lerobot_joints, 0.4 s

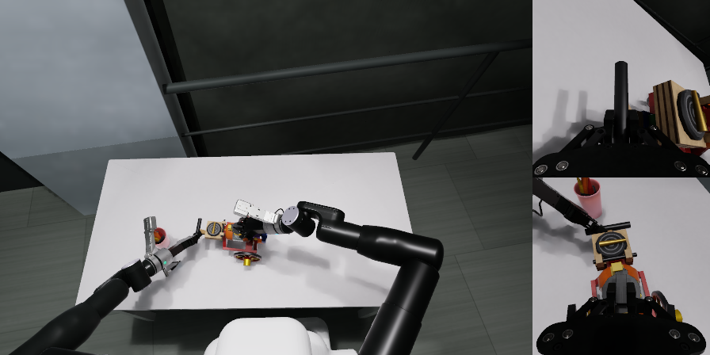R joints 88 36 -99 -102 80 30 4, 433 63 189, 24 69 -69, 94 -35 -2, 10. L joints -92 78 130 -105 -122 4 -11, 445 225 93, 63 -60 -50, -11 -70 71, 13. Camera 50 -2 1277, 46 -3 -89, -6 -100 0
{"right_j1.pos": 87.9, "right_j2.pos": 35.7, "right_j3.pos": -99.1, "right_j4.pos": -102.2, "right_j5.pos": 80.2, "right_j6.pos": 30.5, "right_j7.pos": 4.2, "right_grip.pos": 15, "left_j1.pos": -92.2, "left_j2.pos": 78.4, "left_j3.pos": 130.1, "left_j4.pos": -104.6, "left_j5.pos": -121.8, "left_j6.pos": 4.3, "left_j7.pos": -10.6, "left_grip.pos": 19}

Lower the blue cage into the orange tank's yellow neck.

{"right_j1.pos": 89.4, "right_j2.pos": 33.3, "right_j3.pos": -100.8, "right_j4.pos": -92.4, "right_j5.pos": 68.5, "right_j6.pos": 24.5, "right_j7.pos": 25.6, "right_grip.pos": 0, "left_j1.pos": -92.2, "left_j2.pos": 78.4, "left_j3.pos": 130.1, "left_j4.pos": -104.6, "left_j5.pos": -121.8, "left_j6.pos": 4.3, "left_j7.pos": -10.6, "left_grip.pos": 0}
